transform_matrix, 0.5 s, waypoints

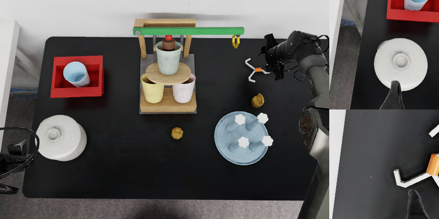R 543 -351 82, 27 6 -96, -93 -23 -28, 33. L 229 315 324, 55 4 -83, 8 -100 0, 57. Camera 149 -6 859, 28 -1 -96, -2 -100 0
right matrix: 0.237 -0.932 0.274 0.543 -0.971 -0.230 0.057 -0.351 0.010 -0.279 -0.960 0.082; gripper: 0.033
left matrix: 0.829 0.083 0.554 0.229 0.070 -0.997 0.044 0.315 0.556 0.003 -0.831 0.324; gripper: 0.057

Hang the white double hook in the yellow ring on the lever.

right matrix: 0.104 -0.979 0.174 0.538 -0.991 -0.087 0.102 -0.361 -0.085 -0.183 -0.979 0.070
left matrix: 0.833 0.080 0.547 0.228 0.069 -0.997 0.041 0.313 0.548 0.004 -0.836 0.326; gripper: 0.058
